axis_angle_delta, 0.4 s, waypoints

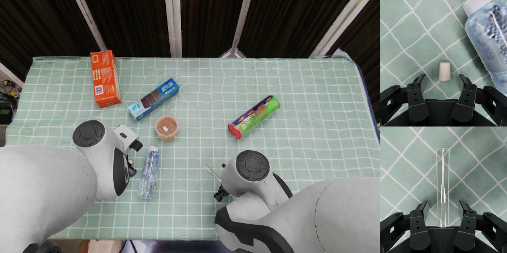R 339 -127 24, 0 0 -100, -74 68 0, 48. L 392 227 22, 0 0 -100, -58 -81 0, 52. Camera 226 5 835, 37 0 -93, 5 -100 2

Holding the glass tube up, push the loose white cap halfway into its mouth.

right position: 0.0 0.0 0.0; rotation: -0.43 0.75 -0.50 0.1; gripper: 4.8
left position: 0.0 -0.2 0.2; rotation: -0.82 -0.56 0.11 0.4; gripper: 5.2
